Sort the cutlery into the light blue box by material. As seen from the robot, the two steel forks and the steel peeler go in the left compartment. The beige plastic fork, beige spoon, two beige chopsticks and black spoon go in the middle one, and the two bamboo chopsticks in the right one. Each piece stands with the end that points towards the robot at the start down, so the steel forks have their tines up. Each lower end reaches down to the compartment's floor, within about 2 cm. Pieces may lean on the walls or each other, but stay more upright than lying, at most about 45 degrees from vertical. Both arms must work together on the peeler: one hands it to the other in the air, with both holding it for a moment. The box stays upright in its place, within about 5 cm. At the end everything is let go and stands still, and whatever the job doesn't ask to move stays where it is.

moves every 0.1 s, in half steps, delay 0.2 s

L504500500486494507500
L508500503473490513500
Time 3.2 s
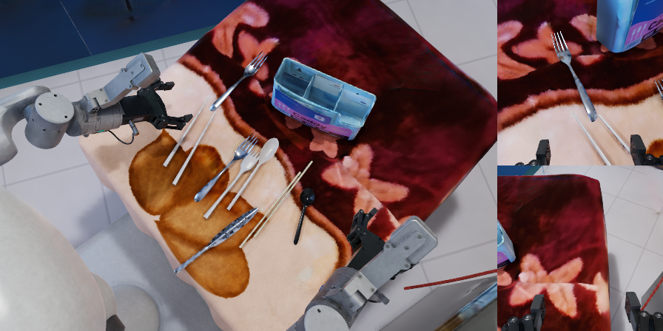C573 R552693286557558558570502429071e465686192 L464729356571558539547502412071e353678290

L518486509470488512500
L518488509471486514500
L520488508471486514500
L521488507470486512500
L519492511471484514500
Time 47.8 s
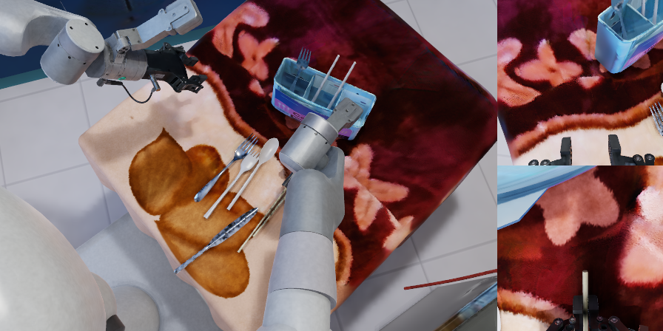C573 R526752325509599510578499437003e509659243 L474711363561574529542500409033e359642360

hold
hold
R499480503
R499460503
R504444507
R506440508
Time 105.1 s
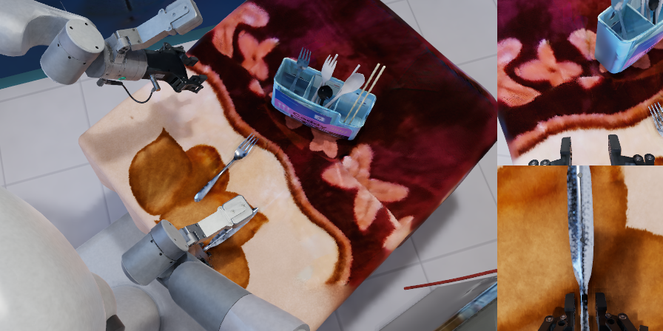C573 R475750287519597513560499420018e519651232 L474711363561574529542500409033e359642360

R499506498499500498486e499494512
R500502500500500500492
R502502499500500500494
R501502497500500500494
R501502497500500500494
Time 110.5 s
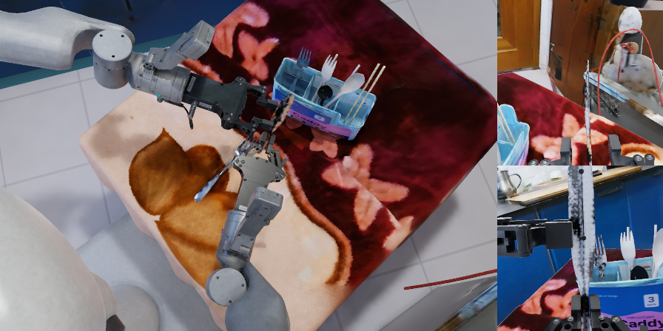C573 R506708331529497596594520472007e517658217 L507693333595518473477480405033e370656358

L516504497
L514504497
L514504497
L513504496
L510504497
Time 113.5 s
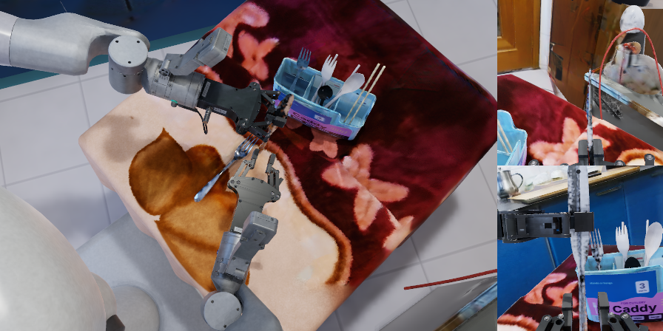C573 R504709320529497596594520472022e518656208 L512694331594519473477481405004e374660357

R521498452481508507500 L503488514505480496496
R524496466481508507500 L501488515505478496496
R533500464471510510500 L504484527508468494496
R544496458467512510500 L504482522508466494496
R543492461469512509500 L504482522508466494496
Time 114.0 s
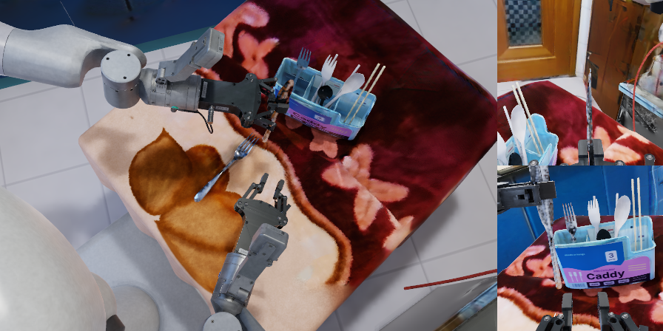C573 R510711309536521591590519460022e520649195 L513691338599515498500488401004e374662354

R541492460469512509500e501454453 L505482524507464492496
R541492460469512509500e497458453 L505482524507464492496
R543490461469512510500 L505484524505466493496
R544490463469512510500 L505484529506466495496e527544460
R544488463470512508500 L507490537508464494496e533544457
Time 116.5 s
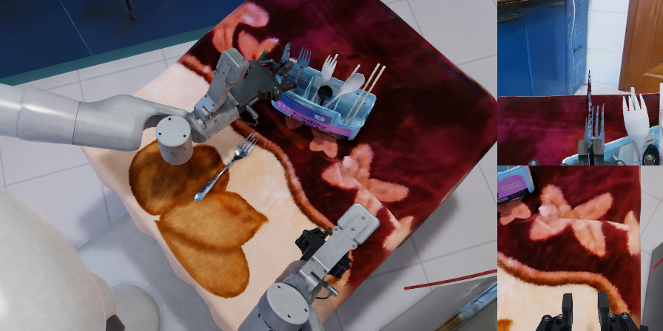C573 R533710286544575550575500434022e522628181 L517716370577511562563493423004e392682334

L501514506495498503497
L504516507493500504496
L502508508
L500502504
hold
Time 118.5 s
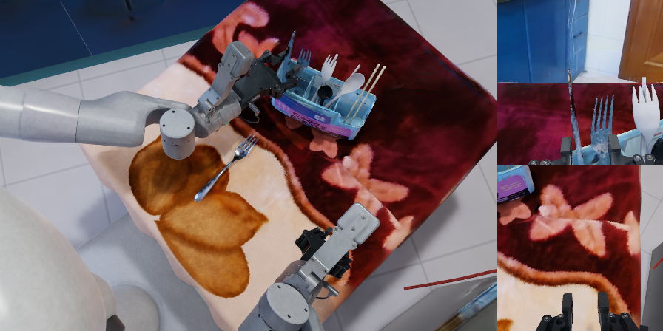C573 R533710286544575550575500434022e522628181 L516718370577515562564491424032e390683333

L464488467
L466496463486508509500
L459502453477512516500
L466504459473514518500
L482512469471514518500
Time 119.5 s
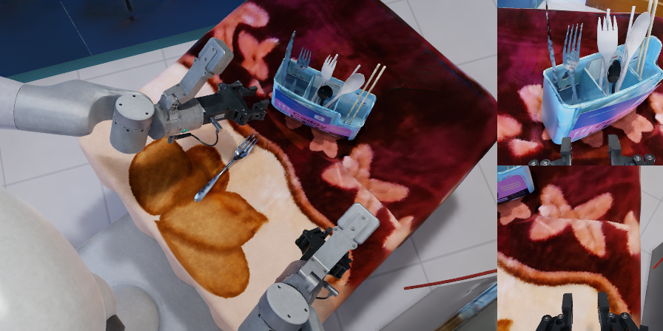C573 R533710286544575550575500434022e522628181 L501721352577553536554477419032e374677338

L493510481473512518500
L492514479475510521500
L492518479476510523500
L491522478478506528500
L489526478482502531500
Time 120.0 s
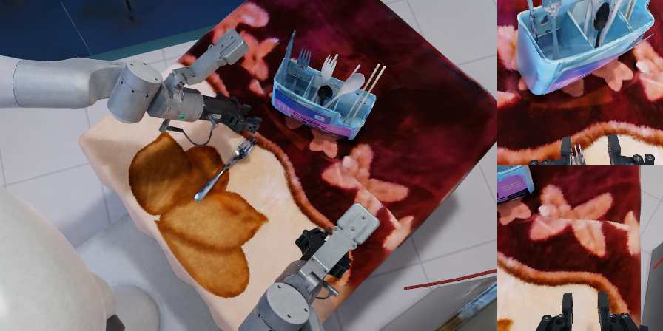C573 R533710286544575550575500434022e522628181 L498726344567574511550466420032e377676341

L495526476493494530500
L496528482503490530500e558528469
L501518479502494519500
L501516484505492515500
L496518491511488517500
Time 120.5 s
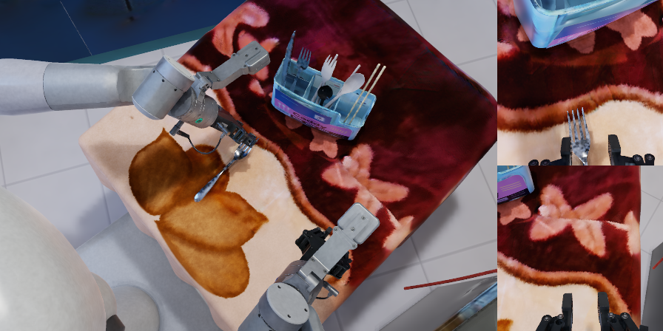C573 R533710286544575550575500434022e522628181 L495733339545589508561476425032e388680338

L501516484510490515500
L503510492504494509500
L501508493504496509500
L496512497507494510500e525498501
L500512491508494512500e540450574
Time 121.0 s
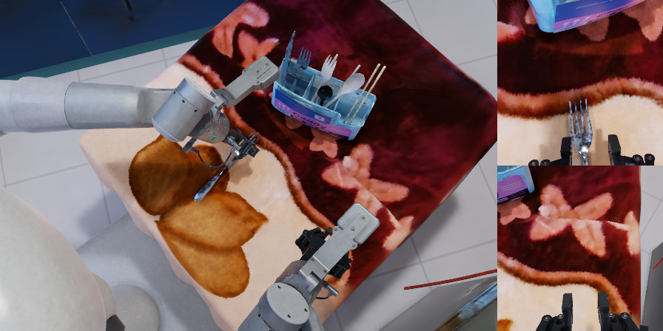C573 R533710286544575550575500434022e522628181 L494736338533593519569490428032e396680337

L497512495509492514500
L497504517514494511500
L501500515511500504500
L502500508
hold
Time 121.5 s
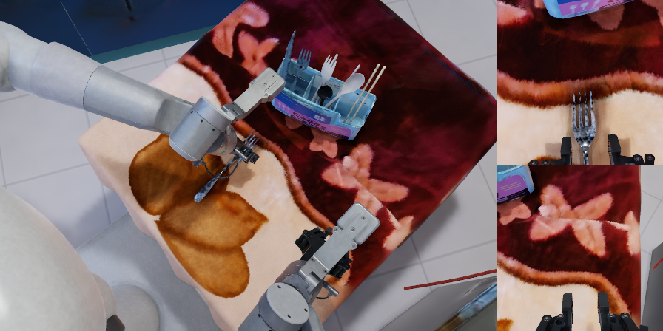C573 R533710286544575550575500434022e522628181 L494739336524594525573500432032e405670349

hold
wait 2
L507518510
L511534519
L511540519
L510538515e518494500
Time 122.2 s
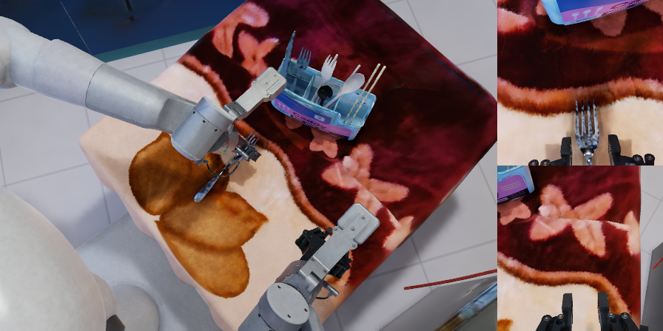C573 R533710286544575550575500434022e522628181 L495742338525594525573500432032e406669349

L506532508e517492503
L503526505
L502516499
L501510497
L501508497498498501491
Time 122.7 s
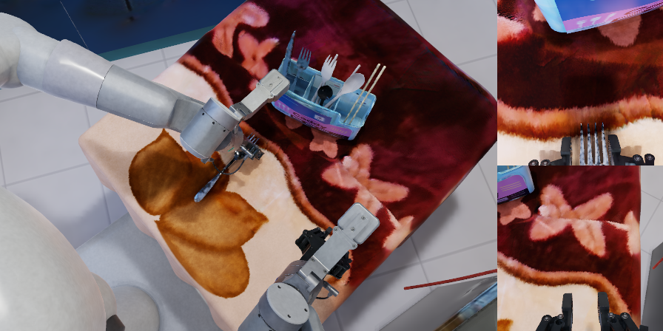C573 R533710286544575550575500434022e522628181 L496749341524594526573500431032e408669349

L498508496498498501491
L500504496500500500486e508490507
L499502498500500500491e508490507
L497502499501500502493
L497502499501500502493
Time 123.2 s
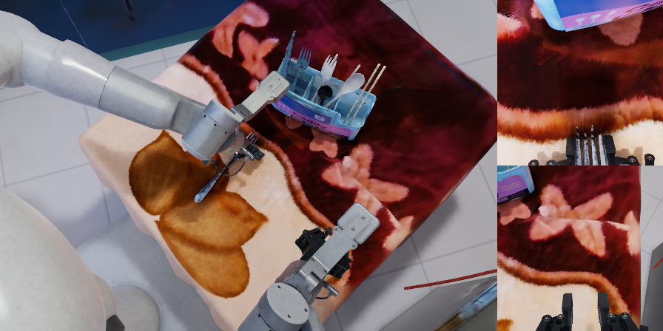C573 R533710286544575550575500434022e522628181 L497750340524594526573500432024e409668349

L497502499500500500493
L499482498
L499462498
L504446500
L505444502
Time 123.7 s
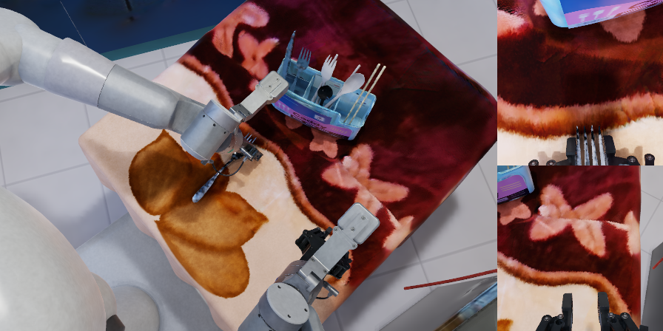C573 R533710286544575550575500434022e522628181 L495747340523594526573501432024e409667351

L505466502
L506484499e507486510
L502496499e508488507
L505494502
L504496500
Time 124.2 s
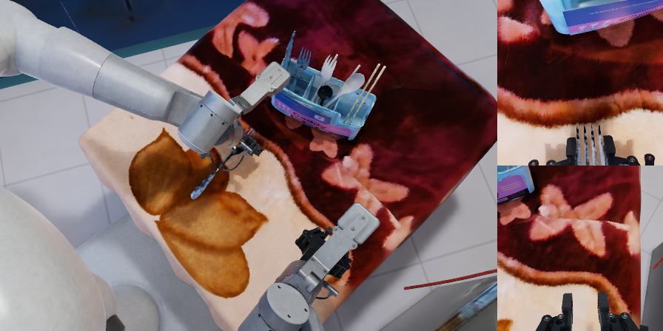C573 R533710286544575550575500434022e522628181 L496741340523594526573500432024e409665353

L504496498
hold
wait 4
L509470509510502488506
L515442517521502474500
L517430521524502471500
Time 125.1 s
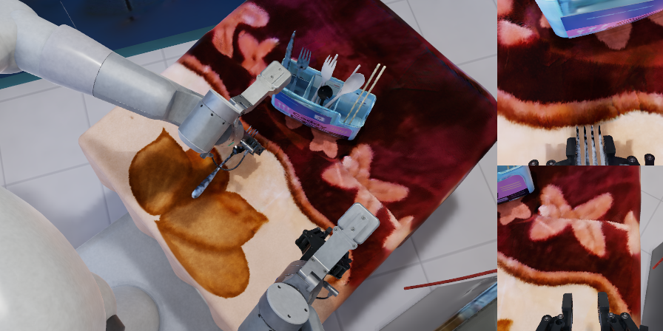C573 R533710286544575550575500434022e522628181 L497738341527592528573500432024e408664354

L515432517524504471500
L515430517524504471500
L515432517524502471500
L516432519524502471500
L515432517524504471500
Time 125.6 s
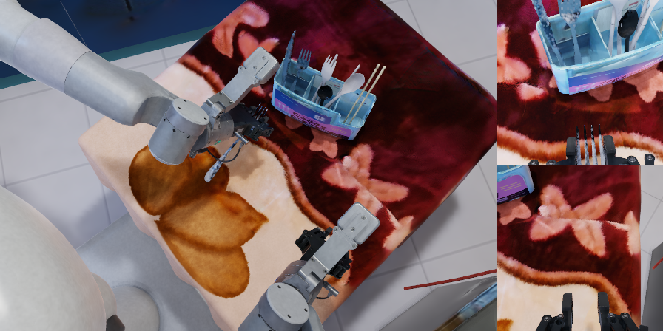C573 R533710286544575550575500434022e522628181 L503720346551572546571495430024e403661357

L513432518524504473500
L515432517524502471500
L516430519524502471500
L516432519524502473500
L517432521524502471500e479518488
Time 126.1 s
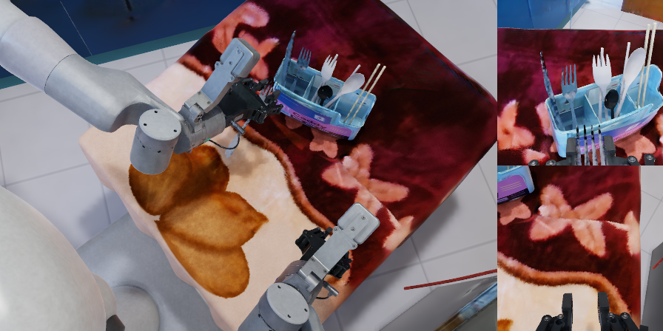C573 R533710286544575550575500434022e522628181 L507701351569544558567492426024e399661358

L517434521524502471500e474524484
L515446526523502473500
L521444530524502473500
L528452540526500472500e495518485
L535458545525502470500e501526479
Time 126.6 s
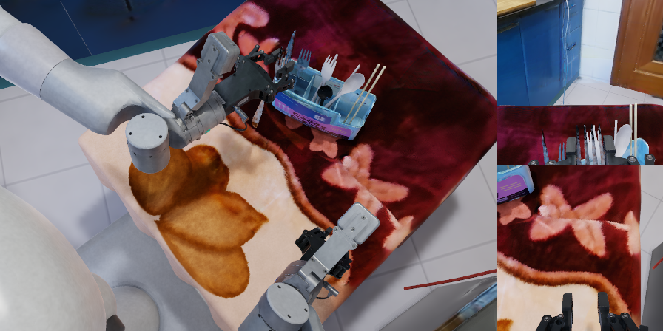C573 R533710286544575550575500434022e522628181 L513683357578510562563491423024e397663356

L535504550516500479500
L536534551514500484500
L534540541512500488500
L518556523506498495500e519530466
L507570505e512536461
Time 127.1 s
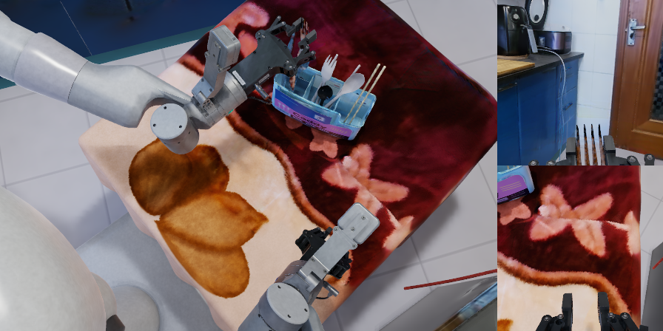C573 R533710286544575550575500434022e522628181 L523682367578484560559491420024e400668352

L500572500
L499568498
L500564496
L499562494
L499542498
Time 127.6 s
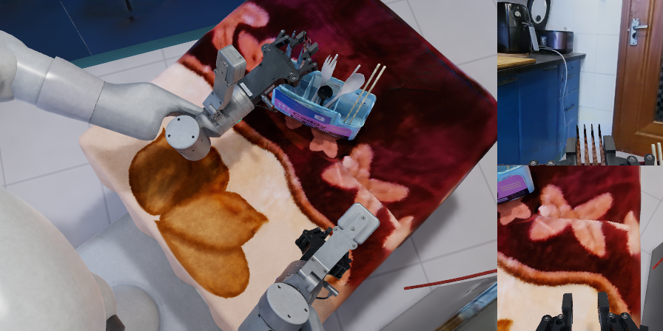C573 R533710286544575550575500434022e522628181 L524698367578482561560491420024e404674345

L501534502
L502532504499500503500
L500532504497500504500
L500524504
L499520503496500502500
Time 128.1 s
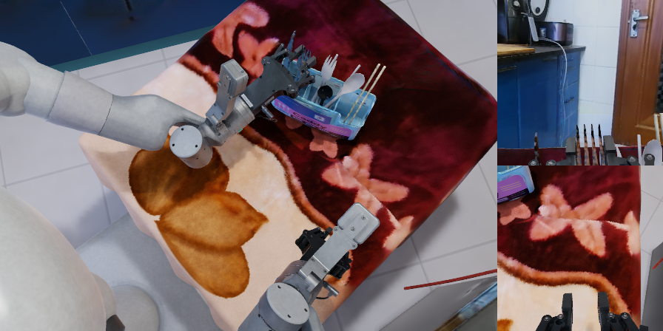C573 R533710286544575550575500434022e522628181 L524706368578484561560491421024e407676341

L501518502
L499518503
L500518504
L500516504499500503500
L499510503
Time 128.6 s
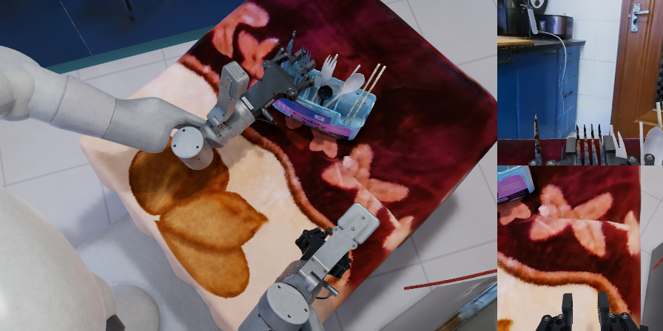C573 R533710286544575550575500434022e522628181 L524710368578485561560490421024e408677339

L498506501e495506494
L498504501e495506494
L498504501
hold
hold
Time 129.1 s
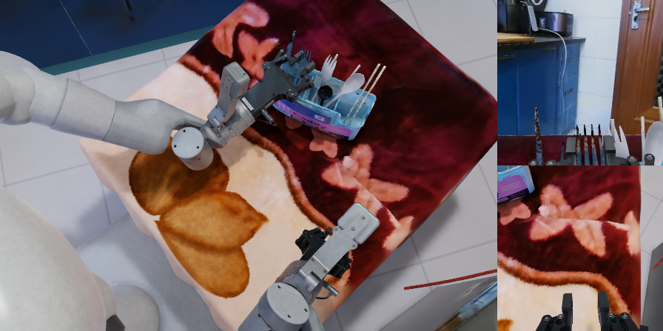C573 R533710286544575550575500434022e522628181 L524711368578486561560489421024e408678338

hold
L499502503500500500514
L499502503500500500511
L498500501500500500508
hold
hold
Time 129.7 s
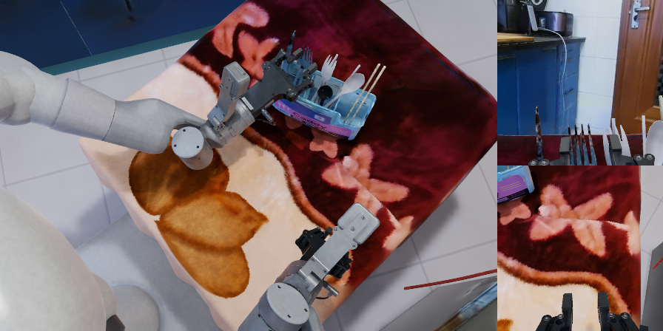C573 R533710286544575550575500434022e522628181 L524711368578486561560490421034e407678338

hold
L479490484
L457480466
L463488469
L463488469
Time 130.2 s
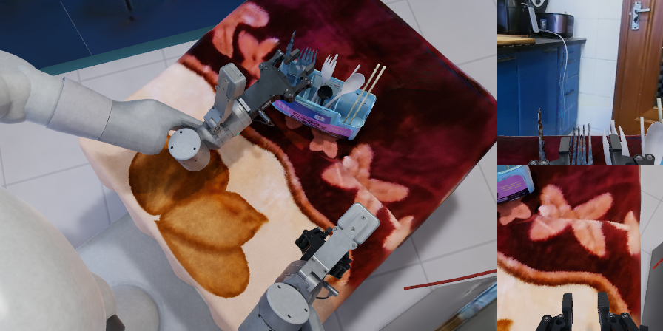C573 R533710286544575550575500434022e522628181 L520709365578486561560490421034e404678339

L460484468
L462488467
L480494481
L481494485e475508490
L480492485e472510487
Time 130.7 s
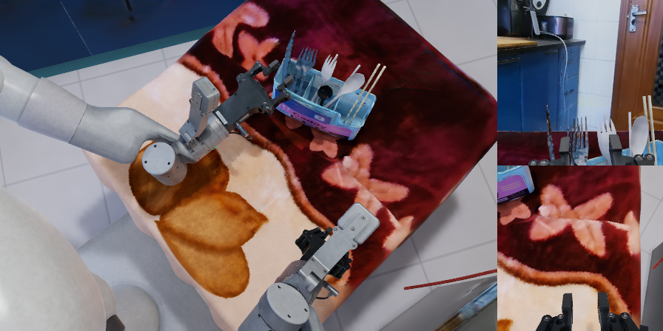C573 R533710286544575550575500434022e522628181 L512706359578486561560490421034e395678341

L480496485
L483496488
L487494491
L489496492
L490496489e483506488
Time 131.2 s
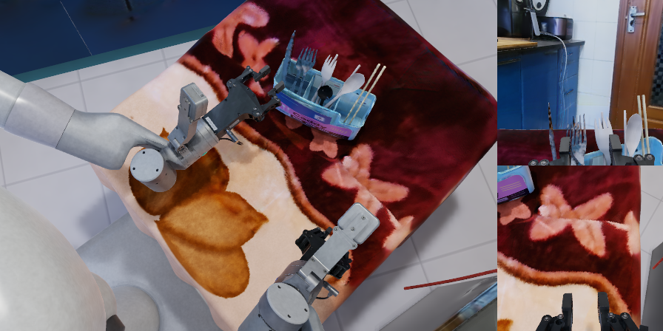C573 R533710286544575550575500434022e522628181 L508704356578486561560490421034e390679339

L488496490e480508485
L488498493
L494498496
hold
hold
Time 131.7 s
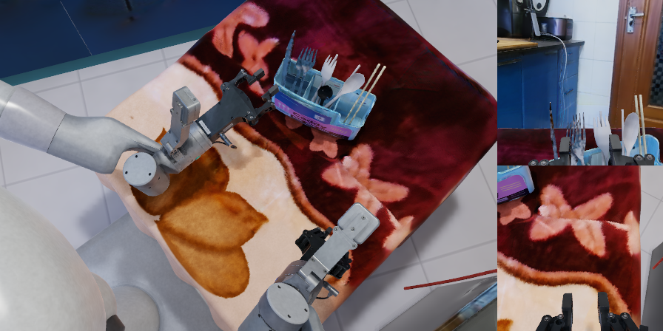C573 R533710286544575550575500434022e522628181 L506703354578486561560490420034e387680338

hold
hold
hold
hold
hold
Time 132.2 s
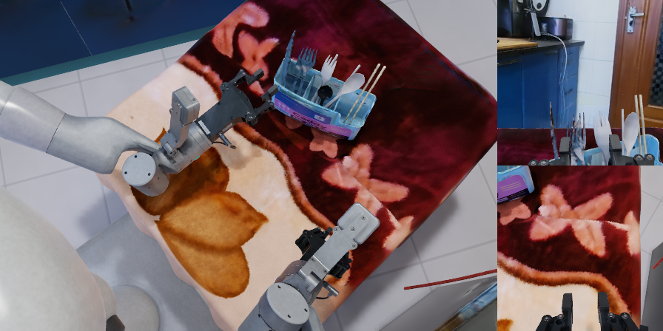C573 R533710286544575550575500434022e522628181 L506703354578486561560490420034e387680338

hold
hold
hold
hold
hold
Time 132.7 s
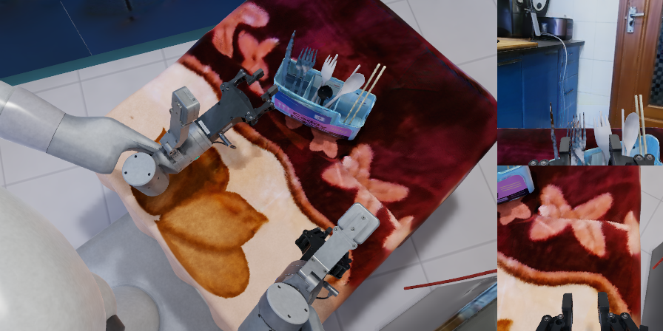C573 R533710286544575550575500434022e522628181 L506703354578486561560490420034e387680338

hold
hold
hold
hold
hold
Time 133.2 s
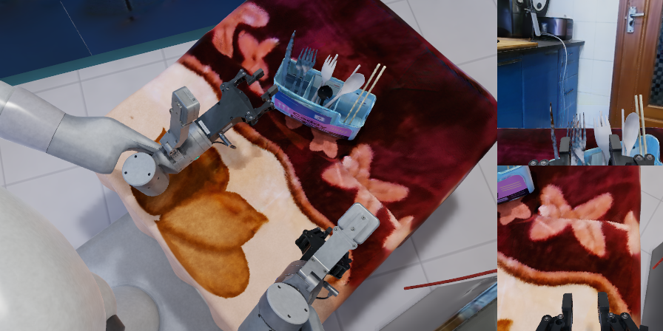C573 R533710286544575550575500434022e522628181 L506703354578486561560490420034e387680338

done
